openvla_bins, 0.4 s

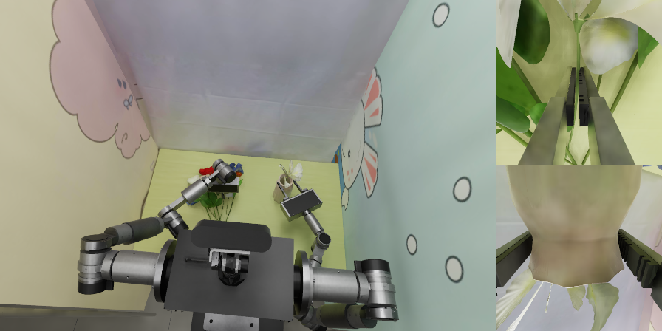R 171 74 1267, -42 -71 57, -91 36 -21, 62. L -123 162 1404, 0 54 84, 100 2 -1, 3. Camera 1335, 1 -48 -88

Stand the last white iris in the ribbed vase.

128 128 128 128 128 128 57 137 91 114 176 139 133 0
